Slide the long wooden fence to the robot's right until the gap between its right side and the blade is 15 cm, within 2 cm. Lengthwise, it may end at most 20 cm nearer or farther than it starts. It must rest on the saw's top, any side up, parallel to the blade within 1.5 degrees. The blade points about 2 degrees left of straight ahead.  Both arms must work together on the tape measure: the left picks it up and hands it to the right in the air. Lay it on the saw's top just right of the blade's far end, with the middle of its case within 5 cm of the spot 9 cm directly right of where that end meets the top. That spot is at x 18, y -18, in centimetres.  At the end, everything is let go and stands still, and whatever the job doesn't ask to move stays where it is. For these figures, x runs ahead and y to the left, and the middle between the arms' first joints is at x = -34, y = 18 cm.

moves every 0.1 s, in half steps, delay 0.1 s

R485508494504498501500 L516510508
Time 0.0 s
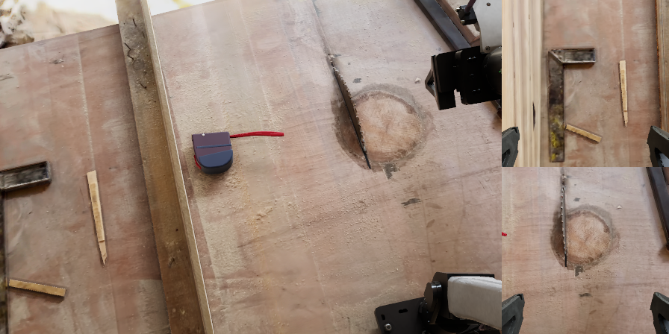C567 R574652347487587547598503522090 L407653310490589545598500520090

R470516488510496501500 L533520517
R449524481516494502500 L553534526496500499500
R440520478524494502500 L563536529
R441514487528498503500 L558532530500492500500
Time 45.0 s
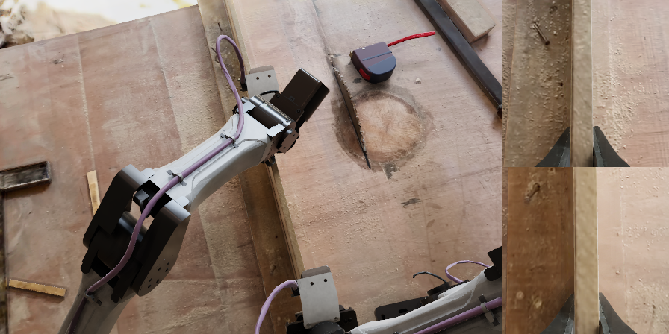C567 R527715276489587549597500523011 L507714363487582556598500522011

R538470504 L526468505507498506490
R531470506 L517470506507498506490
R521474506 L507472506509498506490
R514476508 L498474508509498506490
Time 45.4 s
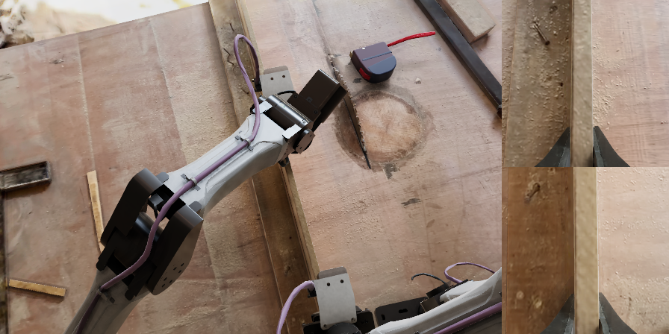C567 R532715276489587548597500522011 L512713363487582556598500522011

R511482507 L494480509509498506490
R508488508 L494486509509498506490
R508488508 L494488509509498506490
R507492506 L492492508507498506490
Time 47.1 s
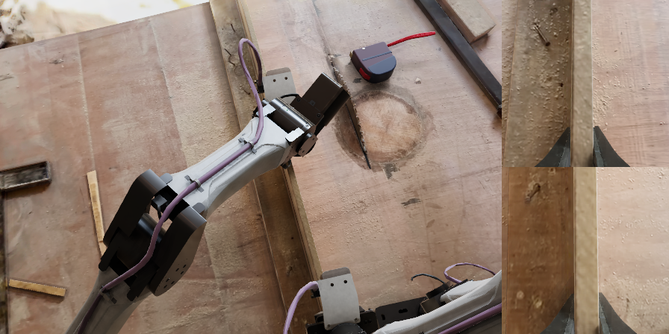C567 R533716276487587548597501523011 L512714363486581558597501522011

R505494505 L497496505
R505496505 L497496503
R505496505 L497496503
R501480502 L500480500
R499466498 L502466499
R501466498 L501466498
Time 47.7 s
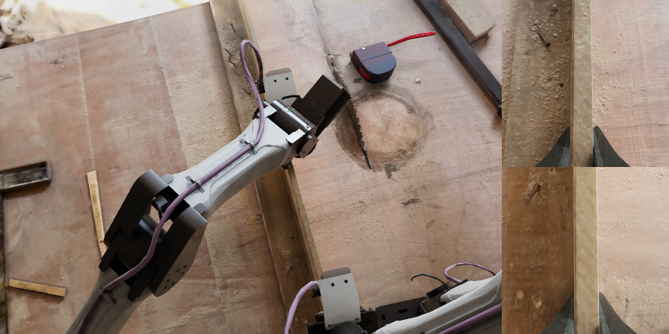C567 R533715276488587548597501523011 L512714363486580559597501522011

R498468499 L499468498
R498474499503498503490 L492472498501496504490
R498476499503496503490 L490474497501496504490
R498478499503496503490 L488474497500496506490
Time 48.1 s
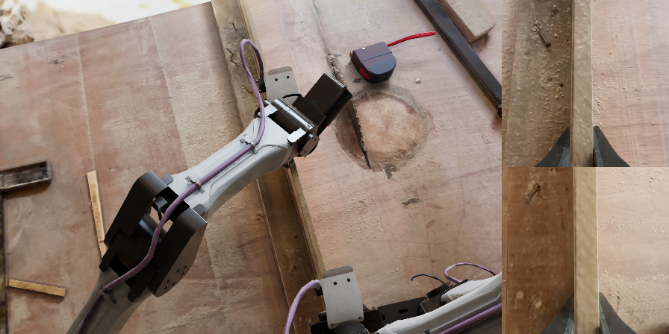C567 R535714276489587548597499523011 L513713363487580559597499523011

R496482501503496503490 L488476499500496506490
R491486502503498505490 L490480499500496506490
R491490502503498503490 L490482499501498504490
R491498502505498503490 L489490501
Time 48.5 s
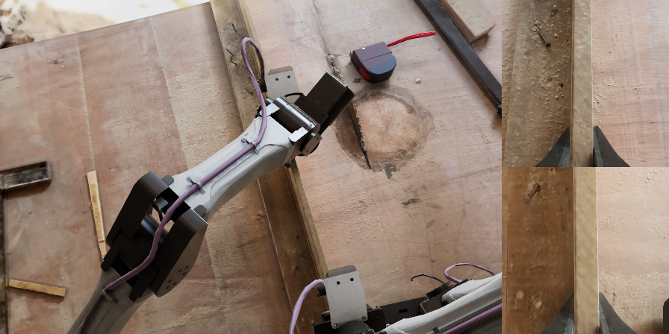C567 R535713276489587548597500524011 L514712363486580558597500524011

R491504502505498503490 L489496501
R491506502505498503490 L489498501
R491512502505498503490 L488504499
R489516501 L488510499
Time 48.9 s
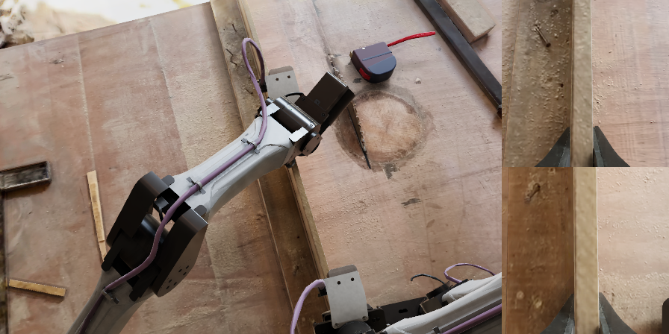C567 R536713276489587548597499524011 L514713363486580558597499524011

R487514501 L488508499500498506490
R486508498 L488506497500498506490
R486504498 L486504496498498506490
R486502498 L486502496498498506490
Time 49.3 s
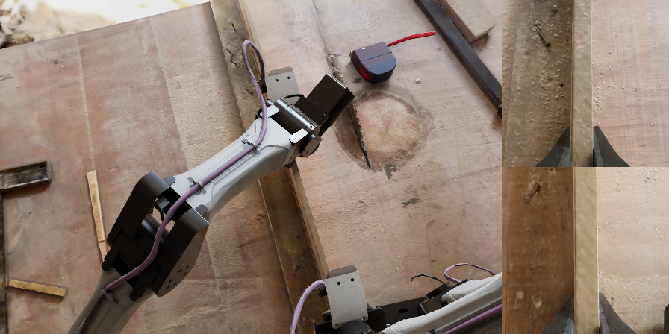C567 R536715276489587549597499524011 L514713363486580559597499524011

R486502498 L486502496498498506490
R486502498 L486502496
R488502499 L488502497
R488500499 L490500497
R490498499 L492500500
R492498500 L492500500
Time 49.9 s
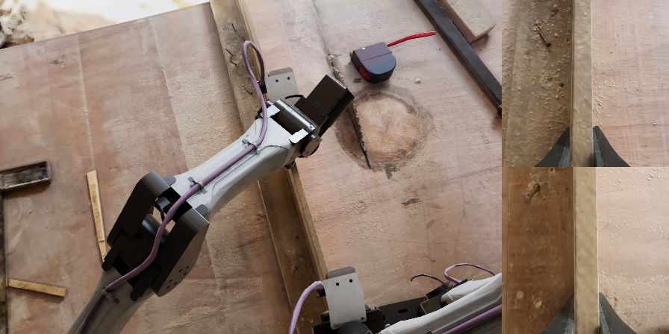C567 R535715276488587549597499524011 L513714363486580559597500524011

R492498500 L492498500
R494498500 L494498500
R496498501 L494498500
R496498501 L496498501
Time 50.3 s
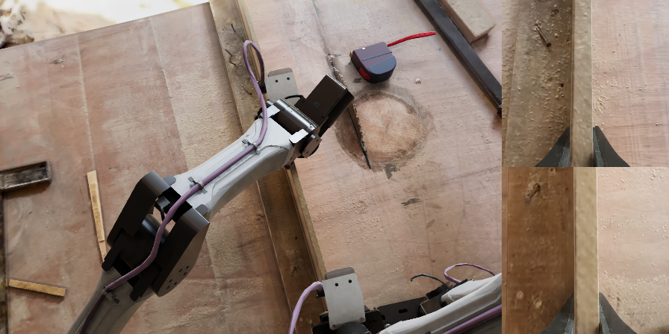C567 R535715276488586549597500524011 L513714363485580558597501524011

R498498501
hold
hold
hold
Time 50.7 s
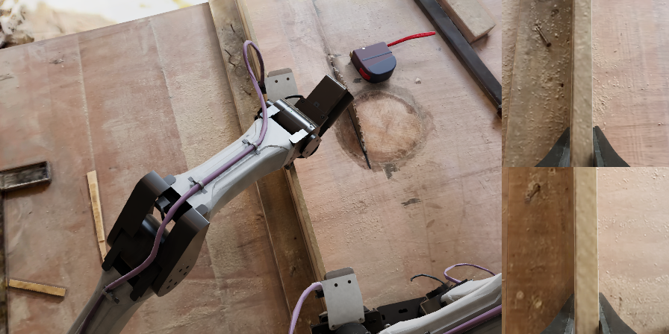C567 R534715276487586549597501524011 L513714363484580558597501524011

hold
R501500502 L501502502
R505504503 L503504503
R505504503501498498539 L503504503502500499540
R505504503501498498539 L503504503502500499540
R505508497496500499528 L508508500499500496528
R506516485485504500500 L526516494493506486500
R506520479482506499500 L536522489489508480500
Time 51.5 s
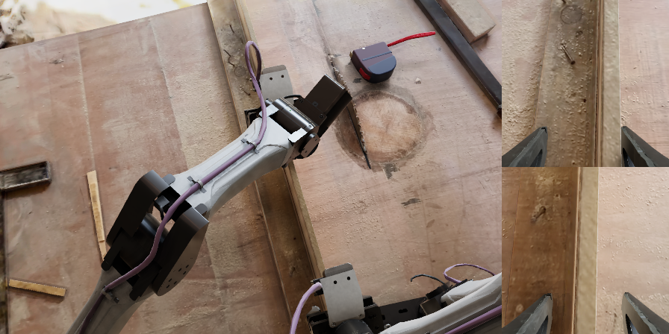C567 R534713279485582556596498528049 L508712364475575561595508529050

R506520477482508499500 L538522489489510480500
R508522477482508497500 L538522489489510480500
R508506484484506498500 L538500483488508482500
R509486490486506496500 L533478476489508485500
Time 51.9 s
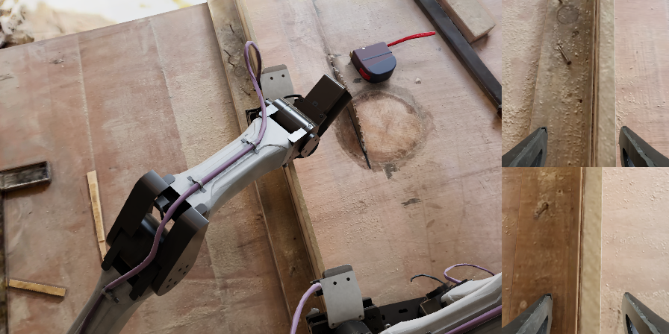C567 R534714278485583553596500528049 L509712364477575562596506528050

R506452500490504497500 L525434467490506489505
R504424507493504496500 L525392459492506490505
R500400515495502497509 L501364440495506486517
R505390520498500491509 L473358421497506487515
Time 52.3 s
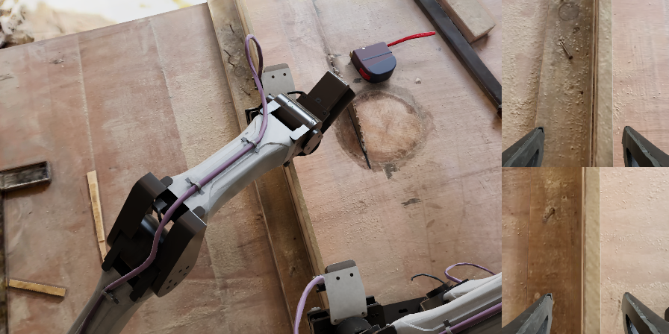C567 R533707278483585550597505525051 L510707362478577559596507527057

R512412526499498487525 L453390418495504488523
R516438527502496486521 L459430436494504490515
R518462525502496484511 L473472454492504492508
R514470518501494488500 L481498462489504495500
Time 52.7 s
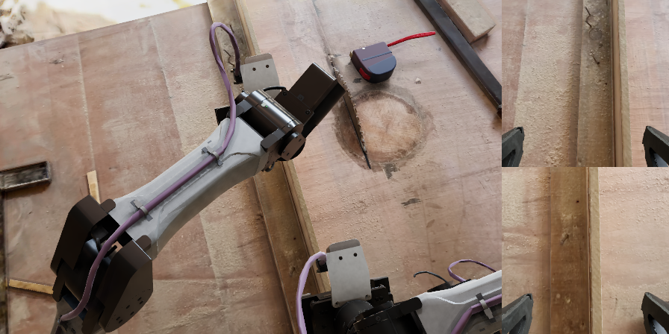C567 R532694282484585550597505524077 L502687352480576562596503527083

R505472514498496493500 L490500468491504494500
R502476507497496495500 L498490477494504490500
R500480506497496497512 L501480480497504489507
R499482504497496497512 L503478482497504487507
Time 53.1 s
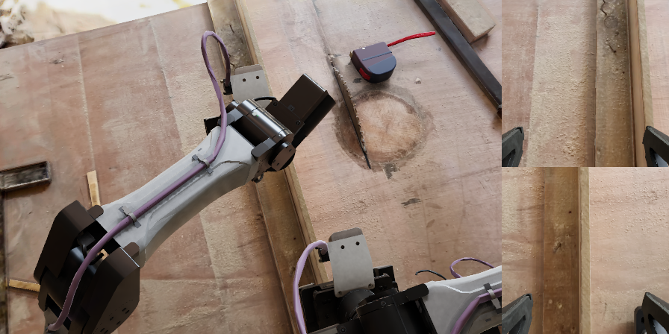C567 R533691284486585550597501525080 L498688348478577559596507527085

R497482505496498499506 L501482482497504489500
R495480503 L499486481495504488500
R495480503 L499486481495504488500
R497480503 L499486481494504490500
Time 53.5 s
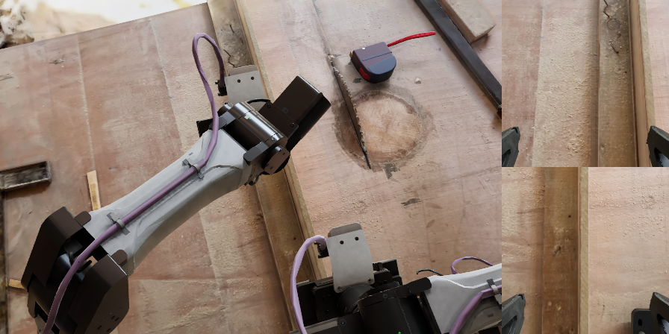C567 R533689286487585550597500525088 L496686346479577560596506527089

R498484501 L502488486494504490500
R497486497 L507490489494504490500
R497490495 L507496489494504490500
R497490495 L507496489494504490500
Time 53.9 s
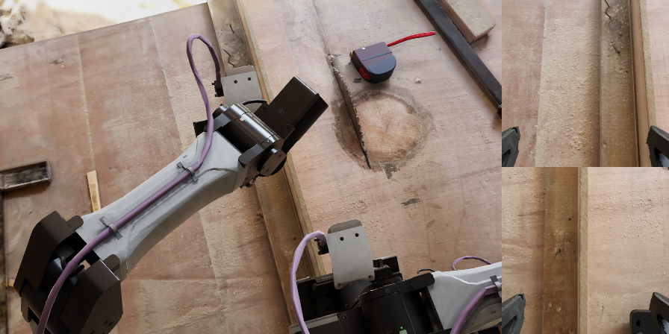C567 R533688286487585550597500525088 L496685345479577560596505527089

R497492497 L507496489494504490500
R497490495 L508494492494504490500
R497492495 L508492494496504491500
R499496496 L505496495497502495500
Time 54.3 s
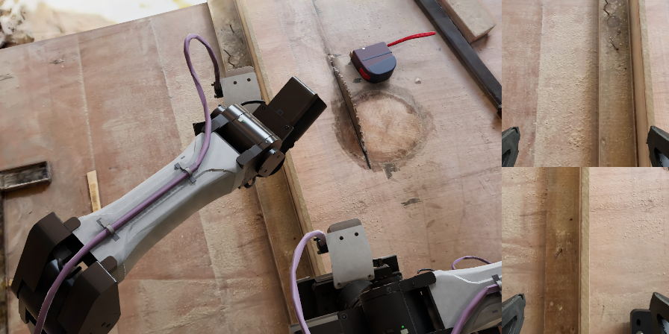C567 R532687286486586550597501526088 L496685345482578559597503526089

hold
L501504498
hold
hold
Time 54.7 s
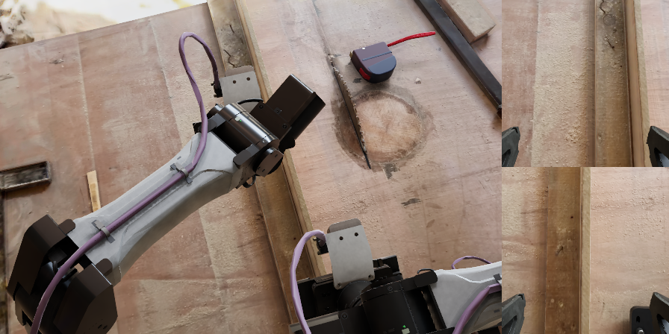C567 R533687286486586549597501526088 L497684344484579559597501525089

hold
hold
hold
hold
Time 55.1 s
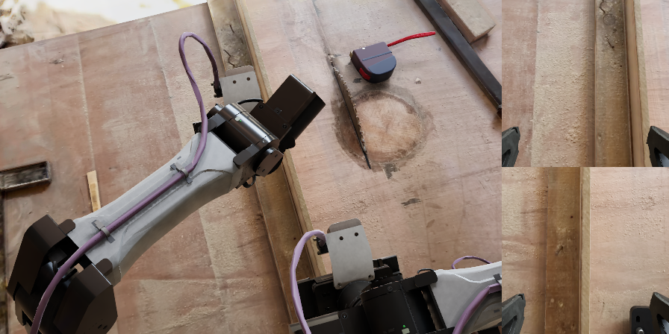C567 R533687286487586549597500526088 L497684344484579559597501525089

hold
hold
hold
hold
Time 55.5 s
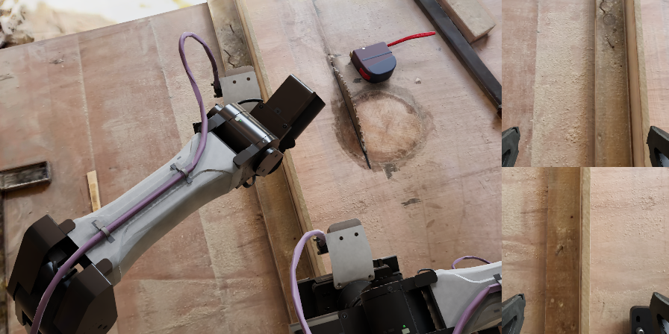C567 R533687286486586549597501526088 L497684344484579559597501525089

hold
hold
hold
hold
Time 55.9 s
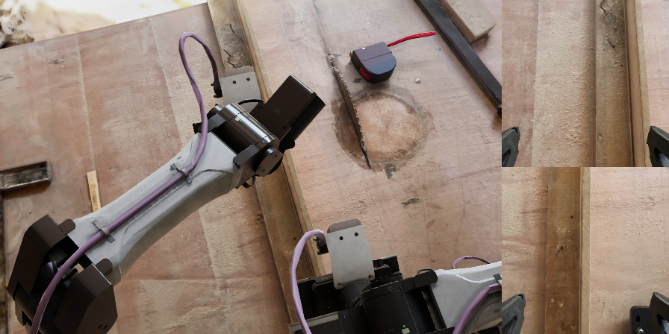C567 R533687286486586549597501526088 L496684344484579559597501525089

done
